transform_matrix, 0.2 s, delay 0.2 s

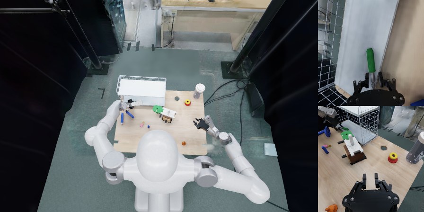R 369 -278 187, 63 61 -47, 70 -72 0, 21. L 574 266 27, 49 -22 -84, -86 -25 -44, 25. Camera -17 -4 1415, 38 2 -92, 3 -100 -1
right matrix: 0.337 0.697 0.632 0.369 0.332 -0.717 0.613 -0.278 0.881 0.003 -0.474 0.187; gripper: 0.021
left matrix: 0.115 -0.861 0.495 0.574 -0.942 -0.252 -0.220 0.266 0.314 -0.441 -0.841 0.027; gripper: 0.025

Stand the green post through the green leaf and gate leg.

right matrix: 0.337 0.697 0.633 0.370 0.333 -0.717 0.612 -0.278 0.881 0.004 -0.474 0.187
left matrix: 0.124 -0.861 0.494 0.572 -0.940 -0.262 -0.220 0.266 0.319 -0.437 -0.841 0.025; gripper: 0.000
